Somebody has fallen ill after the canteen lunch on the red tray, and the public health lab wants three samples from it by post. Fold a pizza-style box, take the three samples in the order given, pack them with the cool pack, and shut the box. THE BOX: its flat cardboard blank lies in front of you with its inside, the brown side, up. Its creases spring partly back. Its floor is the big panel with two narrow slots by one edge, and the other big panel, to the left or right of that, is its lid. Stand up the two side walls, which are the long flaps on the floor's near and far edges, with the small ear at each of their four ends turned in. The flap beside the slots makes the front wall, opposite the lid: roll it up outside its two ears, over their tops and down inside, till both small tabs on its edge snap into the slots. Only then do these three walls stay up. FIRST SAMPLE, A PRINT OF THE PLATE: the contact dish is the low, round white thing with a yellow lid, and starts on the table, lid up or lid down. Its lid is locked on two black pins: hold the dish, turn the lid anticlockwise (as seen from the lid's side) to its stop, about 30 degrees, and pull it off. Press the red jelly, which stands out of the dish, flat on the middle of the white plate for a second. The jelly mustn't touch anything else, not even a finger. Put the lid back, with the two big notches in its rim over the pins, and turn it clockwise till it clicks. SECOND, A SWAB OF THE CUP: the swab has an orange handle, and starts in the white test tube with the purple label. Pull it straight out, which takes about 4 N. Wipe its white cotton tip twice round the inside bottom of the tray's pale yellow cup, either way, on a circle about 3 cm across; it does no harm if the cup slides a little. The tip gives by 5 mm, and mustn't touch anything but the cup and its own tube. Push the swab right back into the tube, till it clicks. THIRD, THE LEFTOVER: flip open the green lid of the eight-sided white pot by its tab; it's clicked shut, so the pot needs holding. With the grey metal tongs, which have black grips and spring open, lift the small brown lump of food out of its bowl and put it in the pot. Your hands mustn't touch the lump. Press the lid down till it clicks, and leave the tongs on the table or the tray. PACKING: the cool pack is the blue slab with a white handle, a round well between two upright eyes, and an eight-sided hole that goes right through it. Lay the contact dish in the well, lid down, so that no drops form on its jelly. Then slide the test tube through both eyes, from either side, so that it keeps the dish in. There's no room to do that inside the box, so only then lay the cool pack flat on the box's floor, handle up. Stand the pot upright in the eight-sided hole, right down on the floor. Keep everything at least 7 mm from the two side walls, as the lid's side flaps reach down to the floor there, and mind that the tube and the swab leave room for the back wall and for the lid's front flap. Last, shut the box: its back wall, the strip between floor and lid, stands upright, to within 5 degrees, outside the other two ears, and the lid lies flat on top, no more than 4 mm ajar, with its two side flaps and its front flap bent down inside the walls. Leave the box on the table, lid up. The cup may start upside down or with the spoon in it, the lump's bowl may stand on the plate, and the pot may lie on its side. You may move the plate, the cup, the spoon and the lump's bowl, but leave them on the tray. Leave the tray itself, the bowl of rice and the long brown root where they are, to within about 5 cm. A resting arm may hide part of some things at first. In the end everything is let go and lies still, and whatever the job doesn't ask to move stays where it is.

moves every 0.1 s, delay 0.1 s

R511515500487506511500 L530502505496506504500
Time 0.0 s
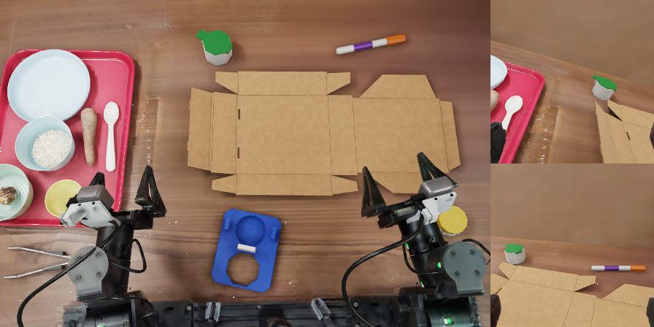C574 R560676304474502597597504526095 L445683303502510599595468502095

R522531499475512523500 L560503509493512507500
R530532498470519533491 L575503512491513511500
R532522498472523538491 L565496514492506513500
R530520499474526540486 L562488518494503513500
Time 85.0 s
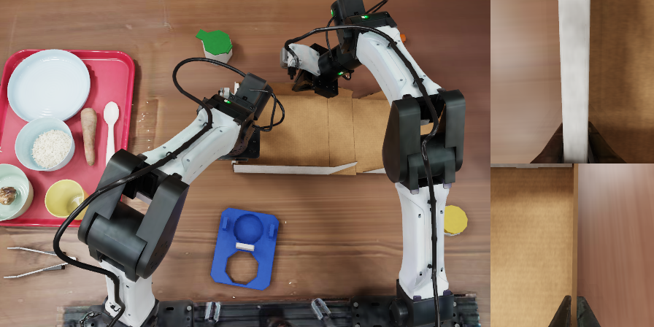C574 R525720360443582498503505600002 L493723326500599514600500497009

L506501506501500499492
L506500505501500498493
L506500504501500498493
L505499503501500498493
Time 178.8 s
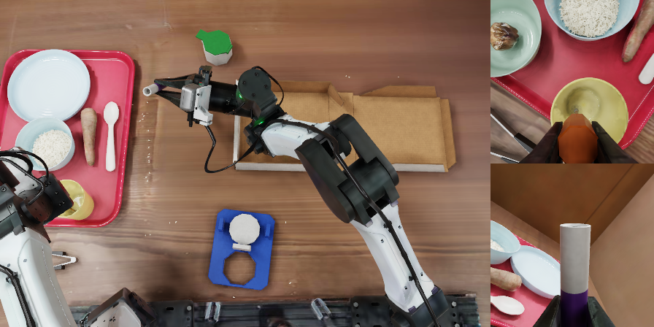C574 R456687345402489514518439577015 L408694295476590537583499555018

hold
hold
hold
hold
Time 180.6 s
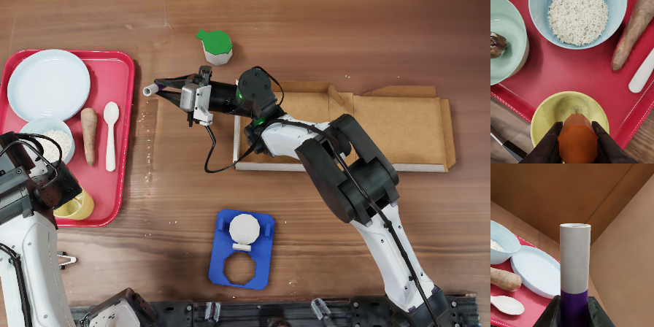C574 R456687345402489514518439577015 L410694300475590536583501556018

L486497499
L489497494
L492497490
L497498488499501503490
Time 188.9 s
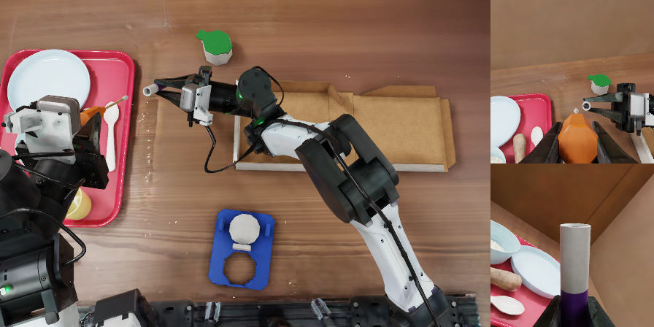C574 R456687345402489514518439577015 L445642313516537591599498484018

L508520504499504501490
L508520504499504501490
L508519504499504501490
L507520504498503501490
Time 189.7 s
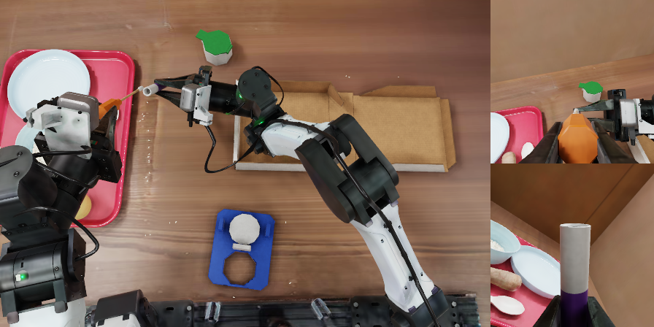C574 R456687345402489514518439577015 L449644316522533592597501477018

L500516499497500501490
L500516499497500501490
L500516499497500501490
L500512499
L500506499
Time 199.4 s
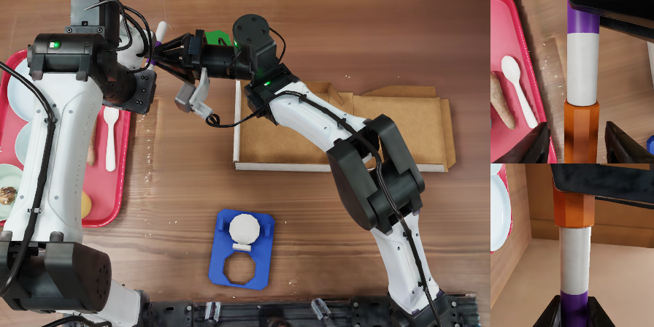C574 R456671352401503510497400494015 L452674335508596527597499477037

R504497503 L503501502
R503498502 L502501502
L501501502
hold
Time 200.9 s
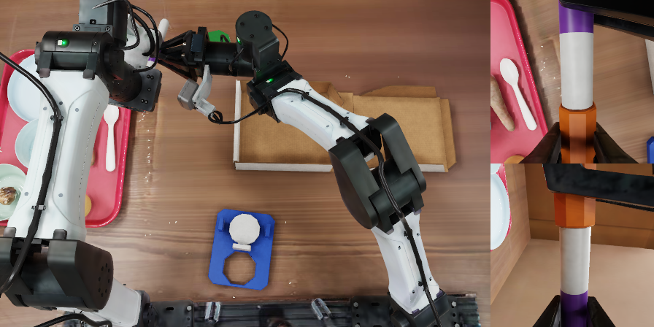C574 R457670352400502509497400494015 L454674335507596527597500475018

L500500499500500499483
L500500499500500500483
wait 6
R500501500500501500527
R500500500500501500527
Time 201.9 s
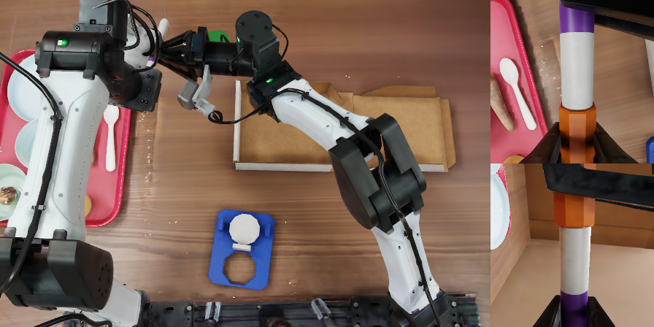C574 R457670352400502509497400494018 L454674335507596527597500476018

R500501500500501500519
hold
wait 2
R515501498
R530501497
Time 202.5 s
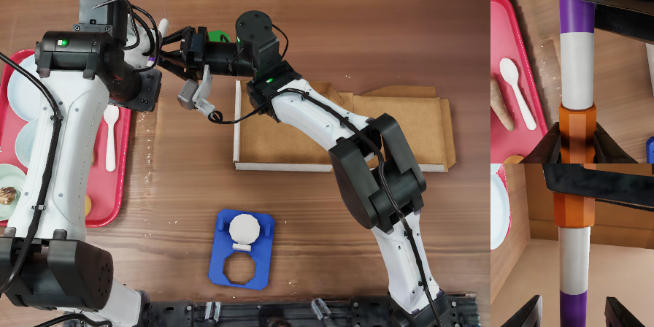C574 R458670352400502509497400493040 L454674335507596527597500476018

R542502496
R543504500494502499500 L499493493499505501490
R537509500489503499500 L498486488498510502490
R523514500483505499500 L497492483498517503490
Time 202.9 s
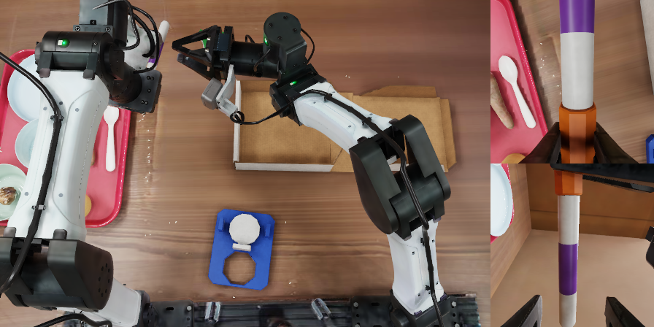C574 R470669353401502514497400495040 L454675333507597524597500475018

R513517501479507500500 L496496486502523503490
R507518505477509500500 L496505482501527503490
R506518508476512500500 L496514479499528503490
R506518510475514501500 L497518480499529502490
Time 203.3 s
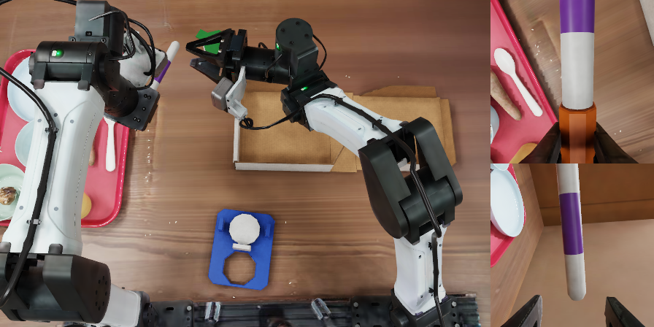C574 R474672353402505519497401513040 L453675326507598520590503456018

R505519510474515501500 L497519480499530501490
R505520511474515501500 L497518479500530501490
R505520511474516502500 L497518479500531500490
R503520509475516503500 L498518479500531499490
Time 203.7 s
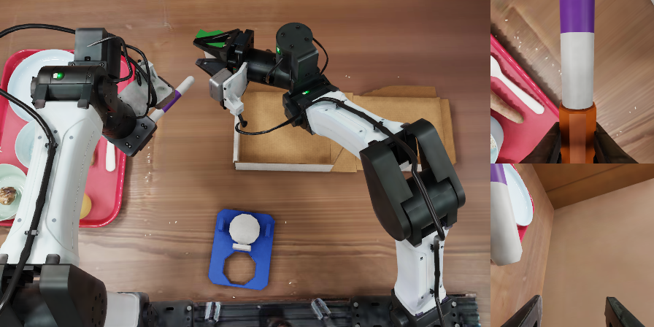C574 R476676357406510532502407536040 L451683319509599514575503434018

R502520508475516503500 L498519479500531499490
R502521507475516503500 L498520479501531498490
R503520507476516504500 L498520478501531497490
R503520508477517504500 L498520477501531497490
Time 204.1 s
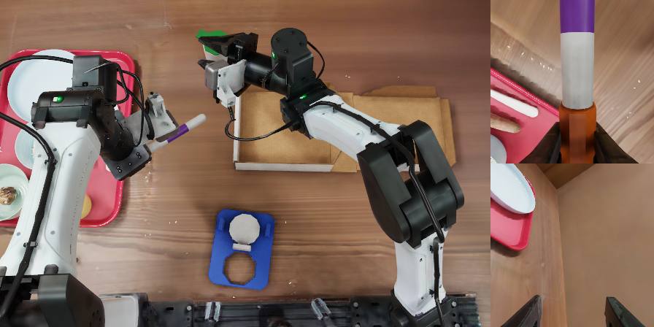C574 R477680360411516543512418555040 L449691310511599508554501416018

R503521507477517504500 L499521477501531496490
R503521507477517505508 L499522476501531495490
R504521507477518506508 L499523475501531494490
R504522508478518506509 L500524474502531494490
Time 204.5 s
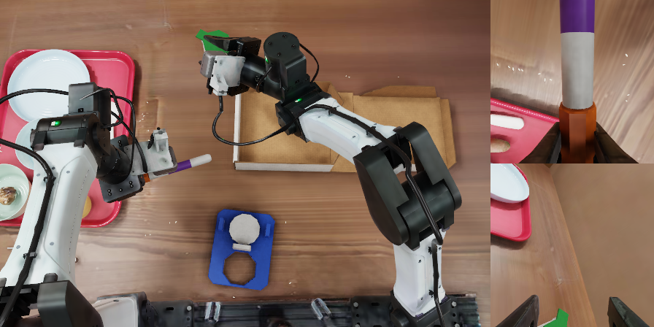C574 R479684363419522554526432568046 L448699301515599502529498404018

R504523508478519506505 L500524474503531493490
R504524508479519506507 L500526477503529492490
R503523509480520507505 L500529481503528492490
R502521510483518507507 L502535489503520494490
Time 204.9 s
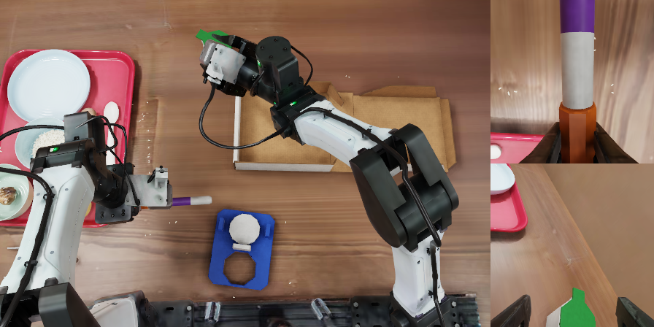C574 R480689366428530563543449574056 L446708292519598498503497400018

R501521510485517506505 L504539494502513495490
R500521510486516505500 L505543495499508495490
R499521507490511503500 L505530494497504495490
R499526508489513504505 L505515494497503495490
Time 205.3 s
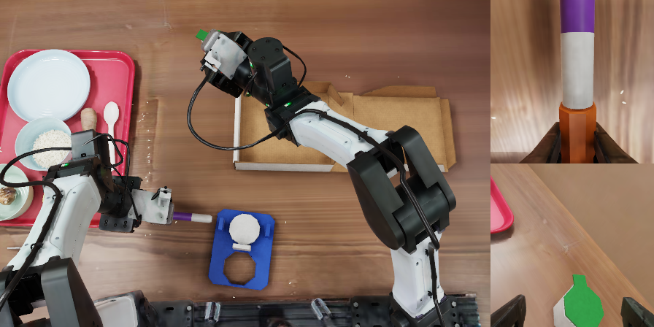C574 R482690368437533570559462571061 L446720291520598499490501401018

R500531510486515505505 L504505498499502496490
R500535511484519506507 L503503500500501496490
R501536511484521507505 L503503500500501496490
R501535512485522508507 L504503499499501496490
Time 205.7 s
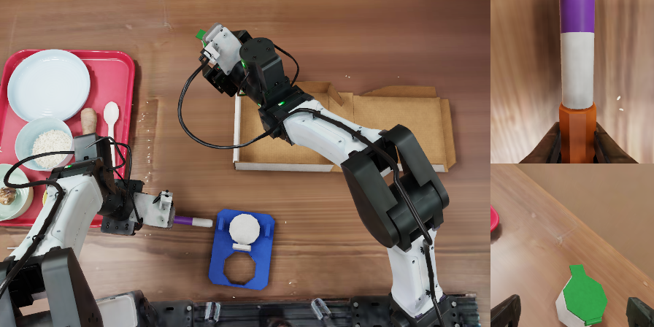C574 R483693370445538575571474565069 L446722290521598498489500401018

R503535512486523508505 L504503499499501497490
R503534512487523508507 L502502500
R503532510489521507505
R502529508491518506500
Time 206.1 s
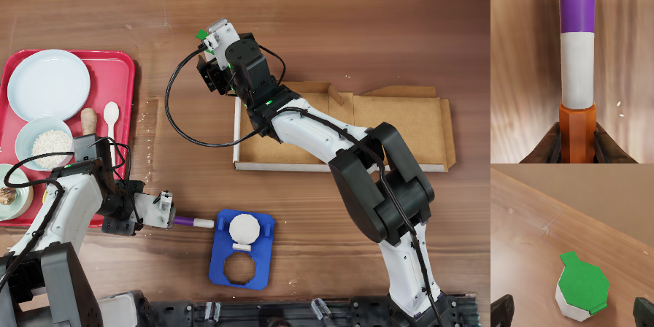C574 R484698374459543580585488550078 L447723290523597497488500401018

R501525505494512503500
R501525504495511502500
R500527504495511502500
R499529504494512502500
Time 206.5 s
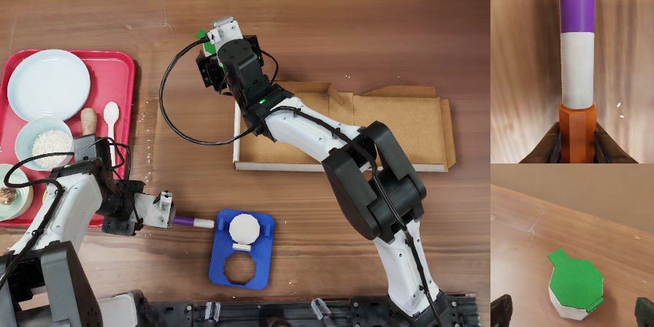C574 R485699376467544584592496539079 L447723290524597497488500401018

R499531504493512502500
R499527503495509501500
R499523502497505500500
R499522500497503498500
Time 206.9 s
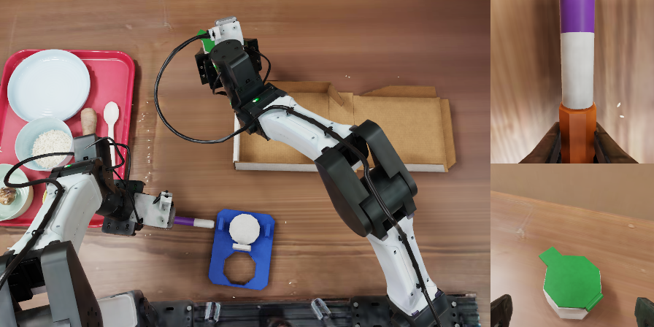C574 R485702377474546585596501529079 L447723290524597497488500401018

R497522499497501498500
R497521499498501497500
R496522499497500497500
R497519498498500497500
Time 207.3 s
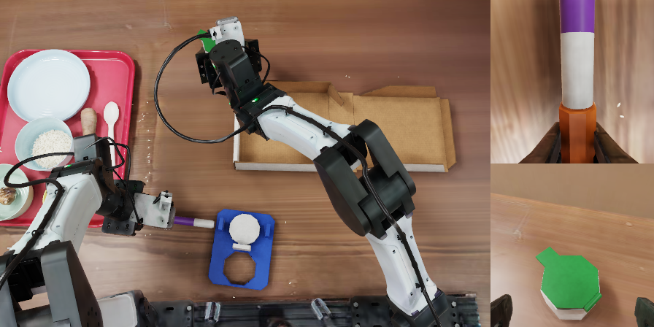C574 R486704377475547585596501527079 L447723290524597497488500401018

R498511498
R499503500
hold
hold
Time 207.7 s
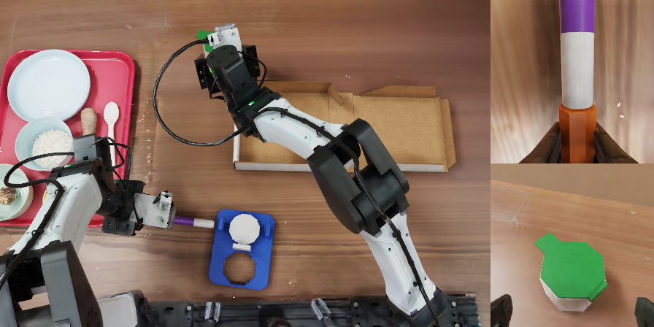C574 R485708377476549584596500527079 L447723290524597497488500401018

hold
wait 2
R498508508 L502498501
R495514516 L504497502
R497515514 L504497502
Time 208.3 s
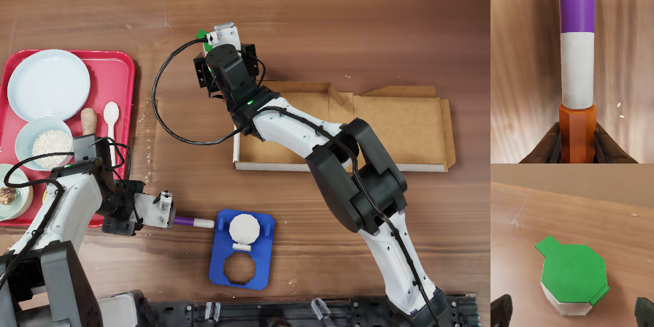C574 R484708378476548584596500527079 L447723290524597497488500401018

R499515513 L504496502
R499511513 L505495502
R498508514 L505495503501501500490
R501510512 L505494504
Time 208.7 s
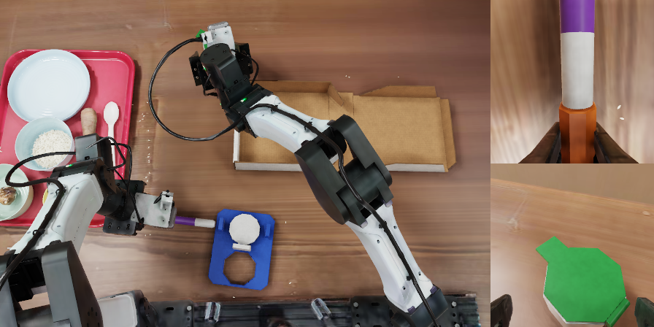C574 R481713382476547585596500527079 L447723290524597496488499401018

R504509509 L504494504
R505508508 L504494504
R506511508 L503494504
R506512507 L503494504
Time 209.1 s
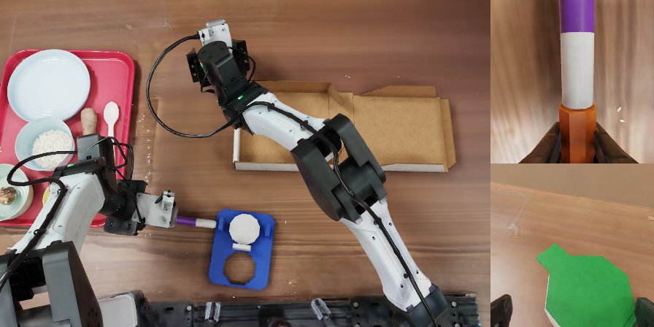C574 R480714384476546585596500527079 L448723290524597496487499401018

R506514507 L503494504
R506516507497500499500 L503494504
R506517506497500499500 L502495504
R507517504496500499500 L501495504
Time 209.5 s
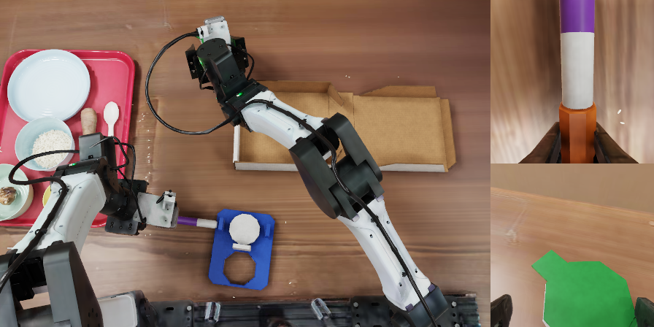C574 R479714386476545586596500527079 L448722290524597496487499401018

R508517502496500498500 L500497503
R508517501496499498500 L500498502
R508517501496499498500
R509517501496500498500
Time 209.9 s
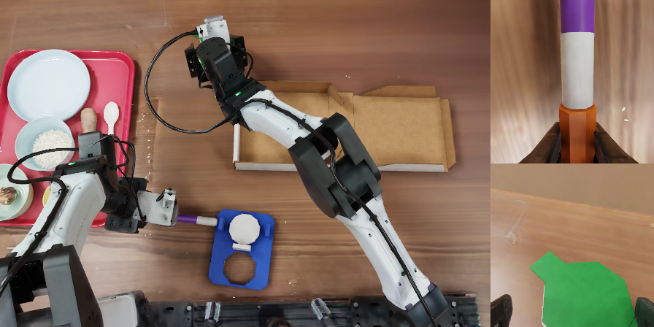C574 R479714387476545586596500527079 L448721291523597497487500401018

R509517501496500499500
R508516500496500499473
R507516499496500499473
R504516497496499499487
R500516494496499499500
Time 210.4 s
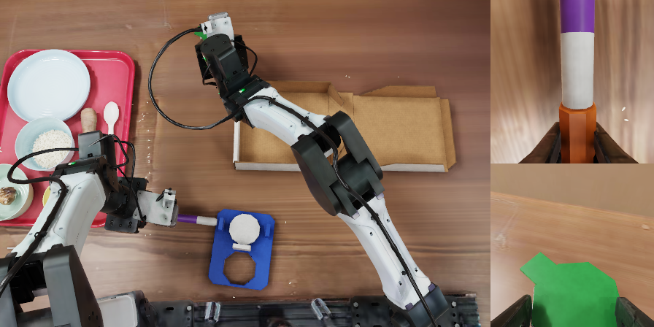C574 R481714389477545586597500526053 L448721291523597497487500401018

R500516494496499499500
R500515495496499499500
R500514495497499499500
R500513495497499499500
R500513495497499499500
R500513495497499499500
R500513495497499499500
R500513495497499499500
R500513495497499499500
R500513495497499499500
R500513495497499499500
R500513495497499499500
R499507496497499499500 L501500499
R499500497497499499500 L502500498
R499500497497499499529 L502500498
R499500497498499500529 L502501498
R500501498499499500515 L501502497
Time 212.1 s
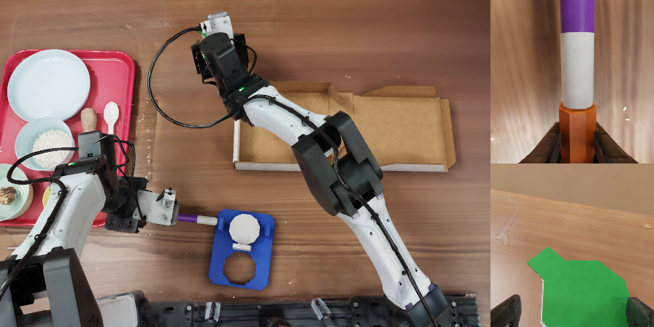C574 R481714389477546586596500526074 L449721291524597498487501401018

R500500498 L501502497
R499501498 L501502497
R499501497 L501502497
R498500497 L504502497
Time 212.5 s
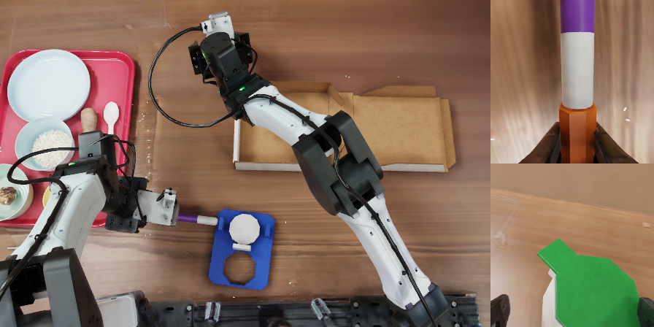C574 R481714389477546586597500526082 L449721291524597498487501401018

R498500497 L507502496
R498503499 L510502496
R498506500 L510502495
R498506500 L507503495
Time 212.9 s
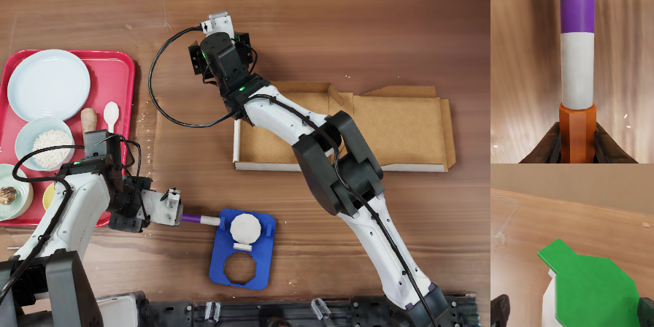C574 R481714389477546586597500526082 L451721291523597498486501401018

R497509501 L507503494
R497512502 L508503494
R497513502 L507503495
R496513501 L507503495
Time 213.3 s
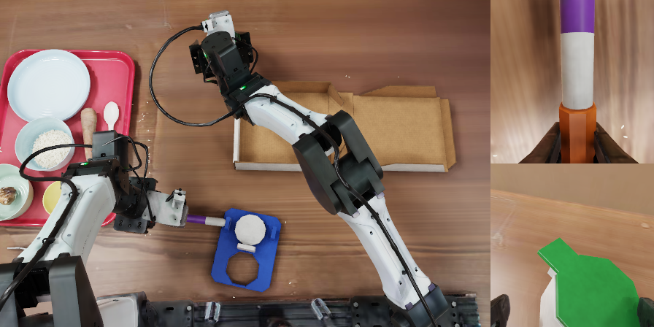C574 R482714390477546586597500526082 L453720291523597497486501401018

R495512499 L508503495
R495511498 L508504495
R492502499 L505504496
R492480504504500502500 L502504497
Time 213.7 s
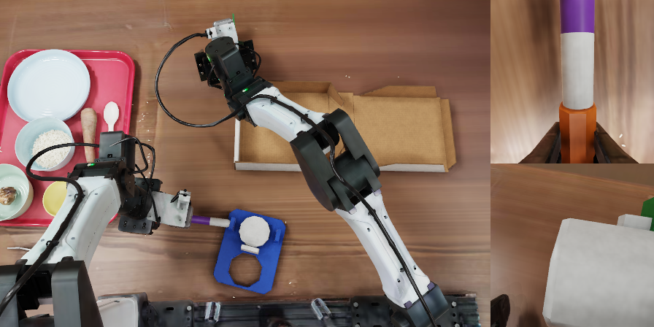C574 R483723389477552582596499527082 L455720290523597497487500401018

R493476505505501502500 L501503497
R494476505505501502500 L501503497
R495476506505501502500 L501503497
R496478506505502502500 L501503498
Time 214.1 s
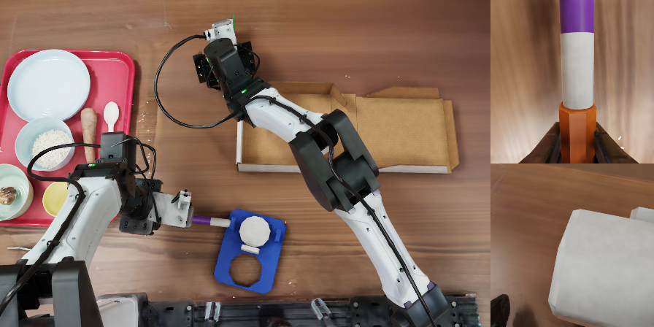C574 R482723388476552582596499528082 L455721290523597497487500401018

R499481505504502502500 L501501499
R500485504503502501500
R501489502
R500489502
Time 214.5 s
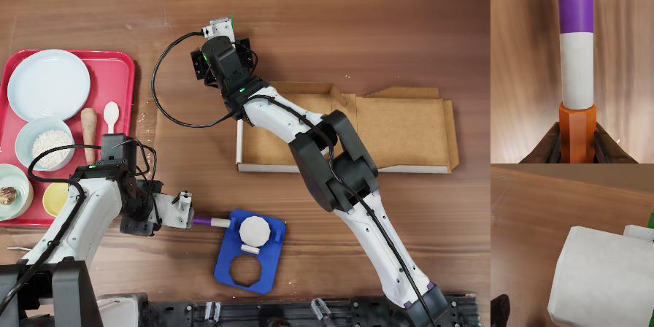C574 R481721389477550583596499527082 L455721289524597497487500401018

R500491501
R500491501
R499491501
R499492501
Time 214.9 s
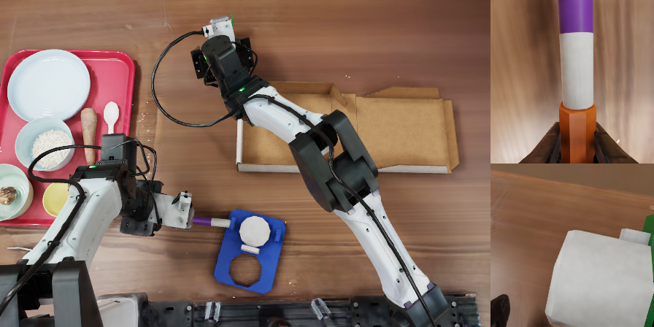C574 R482720390478550584596499526082 L456721289524597497487500401018

R500495500
R500498500
hold
R500503500
